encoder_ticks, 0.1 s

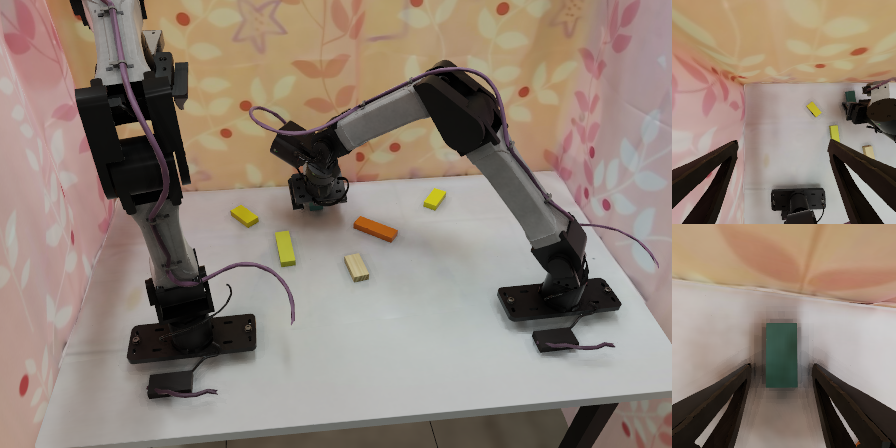R joints 55 135 98 -34 23 46, 349 77 15, 50 4 -87, 9 -100 1, 61. L joints 12 75 91 -79 6 12, 281 351 305, 46 -1 -89, -3 -100 0, 90. Camera -571 159 731, 76 -11 -64, -14 -99 0
2676,3582,3168,1666,2307,2569,61,2181,2906,3084,1153,2115,2185,90

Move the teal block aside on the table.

2676,3582,3168,1666,2307,2569,56,2181,2906,3084,1153,2115,2185,90
